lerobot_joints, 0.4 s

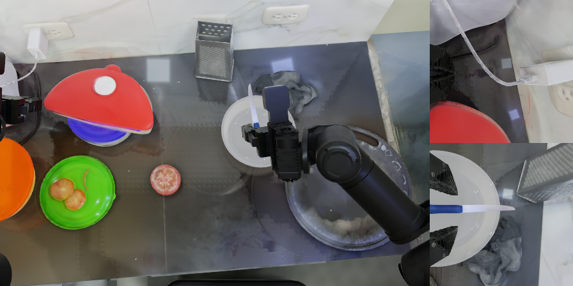R joints -43 -19 47 -93 -96 51 -70, 533 -21 79, 55 10 -83, 17 -99 -1, 47. L joints -60 56 -48 -55 44 55 -28, 587 549 84, 50 -6 -87, -14 -99 -1, 0. Camera 185 90 1022, 30 0 -95, 1 -100 0
{"right_j1.pos": -43.2, "right_j2.pos": -19.4, "right_j3.pos": 47.1, "right_j4.pos": -93.4, "right_j5.pos": -95.9, "right_j6.pos": 50.8, "right_j7.pos": -70.3, "right_grip.pos": 50, "left_j1.pos": -59.7, "left_j2.pos": 56.4, "left_j3.pos": -48.2, "left_j4.pos": -55.3, "left_j5.pos": 43.9, "left_j6.pos": 55.0, "left_j7.pos": -27.7, "left_grip.pos": 0}

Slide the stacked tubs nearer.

{"right_j1.pos": -48.0, "right_j2.pos": -22.2, "right_j3.pos": 47.9, "right_j4.pos": -92.6, "right_j5.pos": -90.9, "right_j6.pos": 54.2, "right_j7.pos": -56.5, "right_grip.pos": 68, "left_j1.pos": -59.0, "left_j2.pos": 53.8, "left_j3.pos": -48.4, "left_j4.pos": -53.4, "left_j5.pos": 44.5, "left_j6.pos": 53.9, "left_j7.pos": -25.6, "left_grip.pos": 0}
